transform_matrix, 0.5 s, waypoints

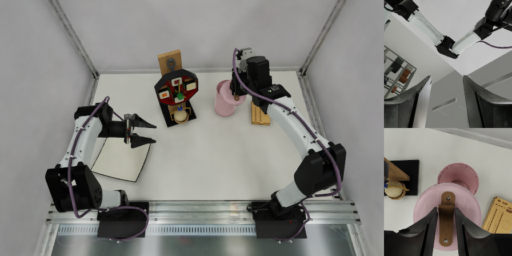R 425 -142 272, 81 31 -50, 32 -95 -8, 22. L 199 157 301, 6 -98 -21, 72 -10 69, 44. Camera -160 2 970, 49 3 -87, 0 -100 -3
right matrix: 0.500 0.316 0.807 0.425 0.099 -0.946 0.310 -0.142 0.861 -0.075 -0.504 0.272; gripper: 0.022
left matrix: 0.691 0.720 0.058 0.199 0.190 -0.103 -0.976 0.157 -0.697 0.686 -0.208 0.301; gripper: 0.044

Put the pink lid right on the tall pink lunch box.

right matrix: 0.556 0.328 0.763 0.440 0.186 -0.945 0.271 -0.149 0.810 -0.008 -0.587 0.237; gripper: 0.000
left matrix: 0.681 0.730 0.055 0.196 0.166 -0.080 -0.983 0.156 -0.713 0.679 -0.176 0.307
